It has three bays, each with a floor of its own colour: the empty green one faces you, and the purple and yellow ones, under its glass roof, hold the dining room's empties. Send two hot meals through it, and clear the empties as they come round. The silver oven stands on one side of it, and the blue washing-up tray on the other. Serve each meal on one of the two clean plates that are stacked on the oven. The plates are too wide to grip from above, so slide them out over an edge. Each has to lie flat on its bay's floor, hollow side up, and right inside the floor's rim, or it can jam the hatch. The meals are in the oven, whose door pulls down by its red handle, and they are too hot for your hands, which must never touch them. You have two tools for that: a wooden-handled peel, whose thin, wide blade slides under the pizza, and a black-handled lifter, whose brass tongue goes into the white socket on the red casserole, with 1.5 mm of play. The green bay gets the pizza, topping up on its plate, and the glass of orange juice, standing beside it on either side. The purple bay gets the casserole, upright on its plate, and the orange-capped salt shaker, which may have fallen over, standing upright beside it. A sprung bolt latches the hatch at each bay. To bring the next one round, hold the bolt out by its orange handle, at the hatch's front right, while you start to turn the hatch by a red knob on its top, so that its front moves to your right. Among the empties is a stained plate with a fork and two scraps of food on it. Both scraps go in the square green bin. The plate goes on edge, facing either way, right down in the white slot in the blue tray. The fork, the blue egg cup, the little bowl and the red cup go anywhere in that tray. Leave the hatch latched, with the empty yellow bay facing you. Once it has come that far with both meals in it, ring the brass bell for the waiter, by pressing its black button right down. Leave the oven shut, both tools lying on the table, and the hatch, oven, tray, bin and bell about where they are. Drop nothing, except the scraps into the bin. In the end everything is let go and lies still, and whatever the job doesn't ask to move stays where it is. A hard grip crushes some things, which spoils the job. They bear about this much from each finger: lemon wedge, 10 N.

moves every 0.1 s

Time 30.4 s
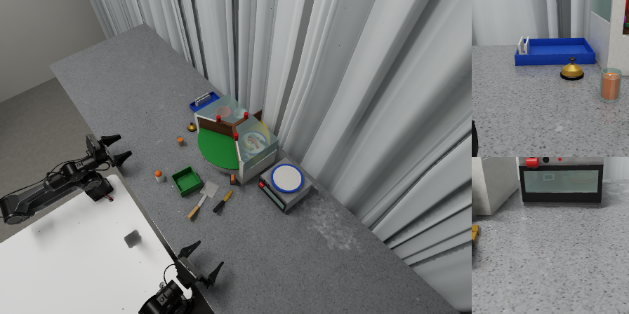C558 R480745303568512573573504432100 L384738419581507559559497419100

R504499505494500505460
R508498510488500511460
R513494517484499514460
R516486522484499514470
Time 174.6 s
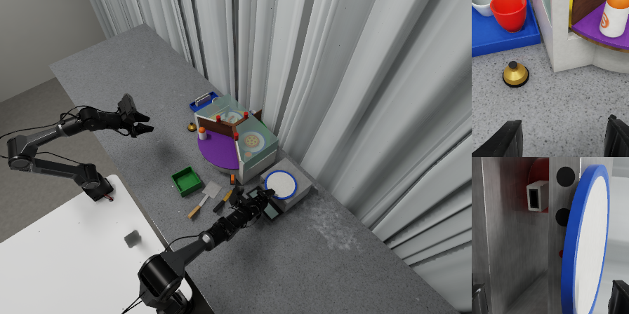C558 R532735355568534565526406522066 L418711424572561533543497410048

R497494497514500485500
R497494497514500485500
R498497498510500490500
R500502499505500495500
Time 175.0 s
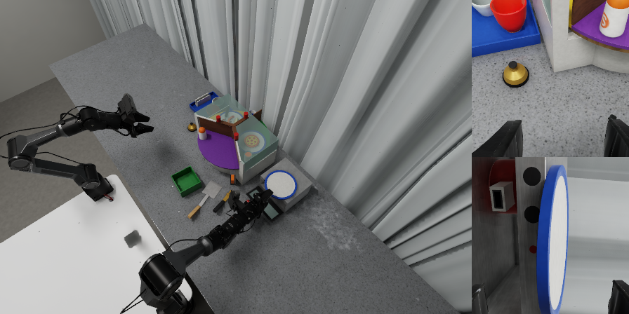C558 R530732353571515569511401510066 L418711424572561533543497410049

R501505500
R501508500
R501509500
R501508500
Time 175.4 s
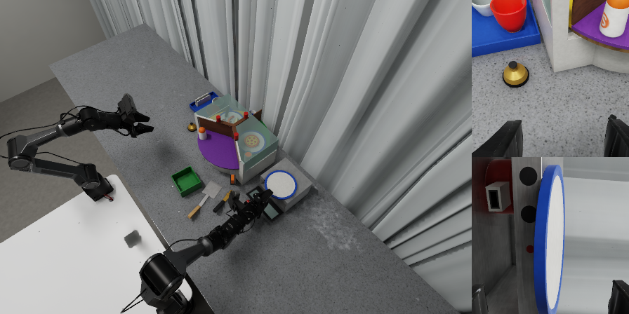C558 R530732353571514569511401509066 L418711424572561533543497410049

R501507500
R501504500
hold
hold
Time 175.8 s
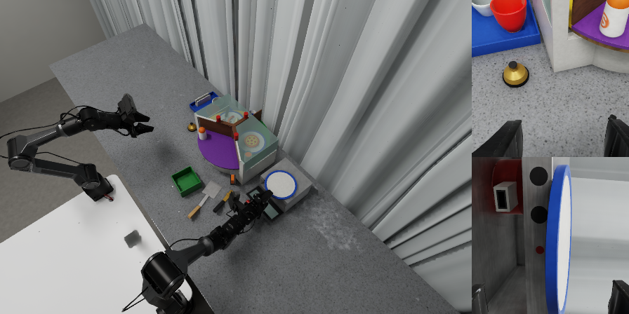C558 R530734353571514569511401509066 L418711424572561533543497410049

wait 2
R504500504504499497500
R507499507507498494500
R506498506506498494500
R505497507506498494500
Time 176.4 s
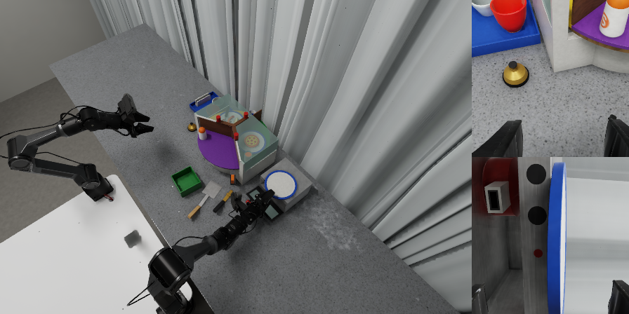C558 R533734355571507570506400504066 L418711424572561533543497410049

R504496507506498494500
R505495508507498494500
R504493506506498495500
R504492507504498496500
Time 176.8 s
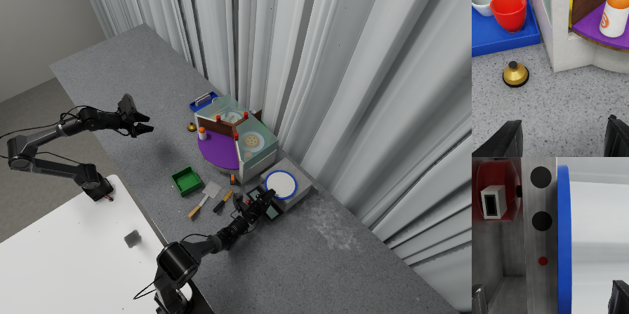C558 R534736356571501571501400500066 L418711424572561533543497410049

R505492507503498497500
R504492507502498498500
R502492505
R501491504
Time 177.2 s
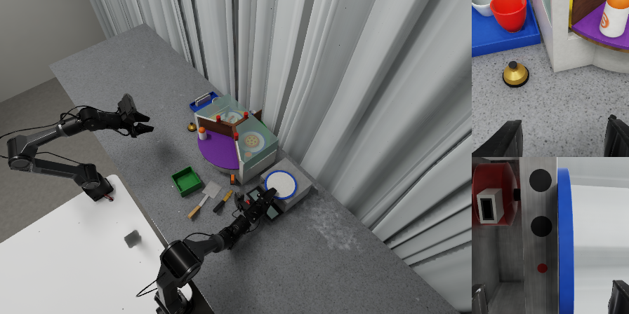C558 R535736357570500572500400499066 L418711424572561533543497410049

R500492503
R500492502
R500492502502500499460
R500493502502500499460
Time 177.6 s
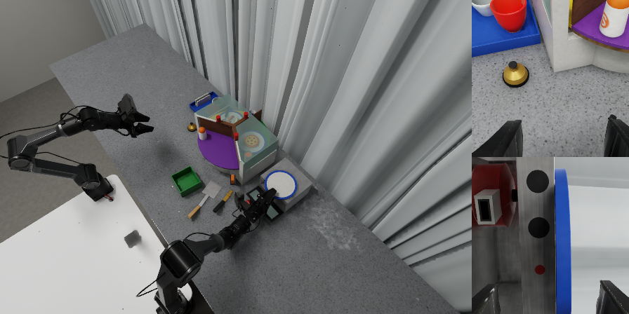C558 R535736358570499572500400499042 L418711424572561533543497410049

R500493502502500499460
R500495502501500499467
R499496501501500500480
R499499501500500500494
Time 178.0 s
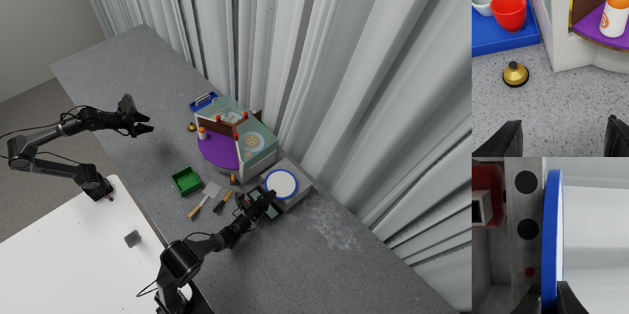C558 R536734358570498572499400498006 L418711424572561533543497410049

R499499501500500500494
R499499500500500500494
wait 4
R495493495
R490486491
R478486485499499501494
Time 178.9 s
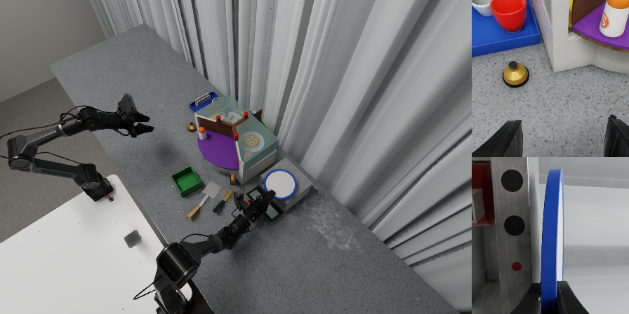C558 R534731356570497572499400498006 L418711424572561533543497410049

R469489481499498502494
R467494482498497502494
R465496484498496502494
R463496485498496502494
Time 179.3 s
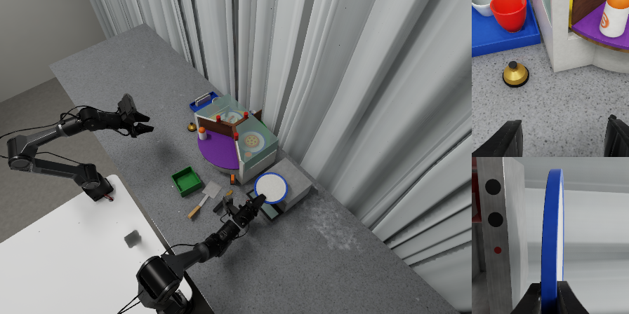C558 R523726349568498573500400498006 L418711424572561533543497410049

R463498487497495503494
R461499490497494503494
R460500493497493503494
R460501496496492503494
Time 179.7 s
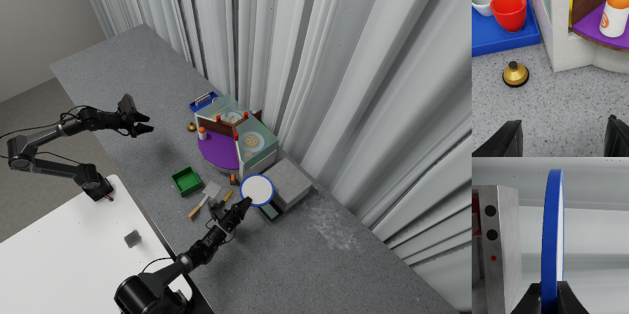C558 R510721345564499577501400498006 L418711424572561533543497410049

R459502502496491503494
R458504507495489503494
R459505510495488503494
R462508517495488503494
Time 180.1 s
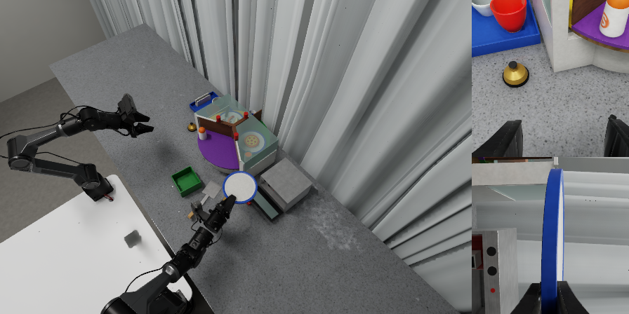C558 R496718346554500584502400499006 L418711424572561533543497410049

R463510524494487503494
R465512528494487503494
R470513533495488502494
R474513538497488502494
